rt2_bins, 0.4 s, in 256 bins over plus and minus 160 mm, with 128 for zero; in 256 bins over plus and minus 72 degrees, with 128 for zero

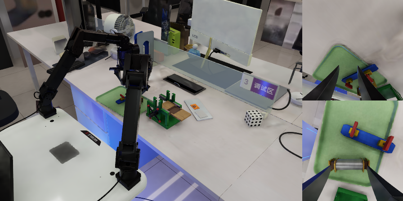R 349 20 56, -8 33 -94, 97 24 0, 83. L 431 191 62, -1 -1 -100, 65 -76 0, 40. Camera -377 -765 754, 61 57 -55, 68 -73 0

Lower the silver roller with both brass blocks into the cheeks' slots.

0 128 129 124 128 128 128 12 128 128 128 128 128 128 136
